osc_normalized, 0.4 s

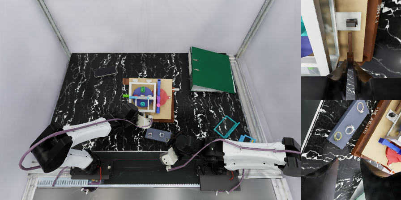R 116 -94 104, 38 57 -73, 59 46 66, 40. L 263 127 72, 58 -30 -75, -78 3 -62, 10. Camera -178 10 968, 51 1 -86, 0 -100 -1

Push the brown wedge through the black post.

[0.000, 0.000, 0.000, 0.000, 0.000, 0.000, 0.07, -0.003, -0.018, -0.007, 0.014, 0.021, 0.009, 1.00]
